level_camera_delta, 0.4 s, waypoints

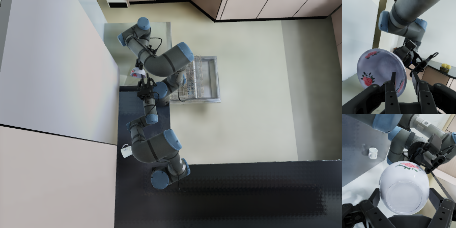R -216 1261 541, -14 8 -99, 42 -90 -13, 87. L -172 1252 509, -17 2 98, 95 -26 17, 32. Camera 2418, 0 98 20, 100 0 0

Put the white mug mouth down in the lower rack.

R500500500500500500460 L505497473500500500501
